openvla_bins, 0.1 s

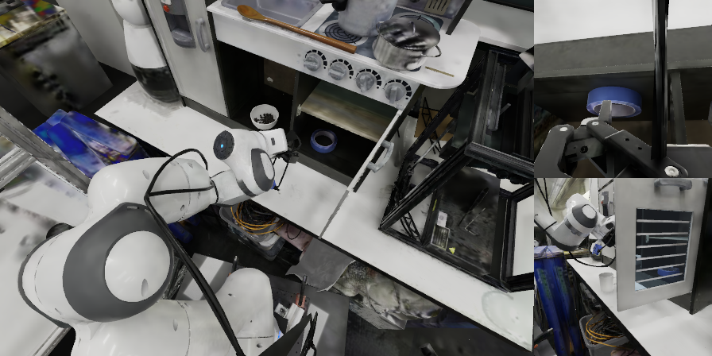R 69 -104 875, 50 -8 86, -73 -57 38, 87. Camera 857, 0 -51 -86

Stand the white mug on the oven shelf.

118 132 128 129 128 124 255
